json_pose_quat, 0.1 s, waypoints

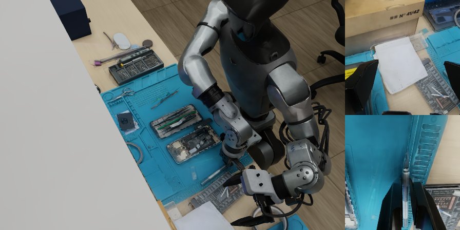R 119 141 13, 0 -2 -100, -16 99 -2, 7. L 222 282 158, 75 -30 -59, -36 -93 3, 82. Camera 459 465 857, -26 -53 -81, -89 45 0
{"right": {"position": [0.119, 0.141, 0.013], "rotation": [0.003, 0.082, -0.997, 0.012], "gripper": 0.007}, "left": {"position": [0.222, 0.282, 0.158], "rotation": [0.095, 0.879, -0.157, 0.441], "gripper": 0.082}}

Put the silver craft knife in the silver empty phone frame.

{"right": {"position": [0.118, 0.144, 0.025], "rotation": [0.002, 0.080, -0.997, -0.002], "gripper": 0.000}, "left": {"rotation": [0.094, 0.879, -0.157, 0.441]}}
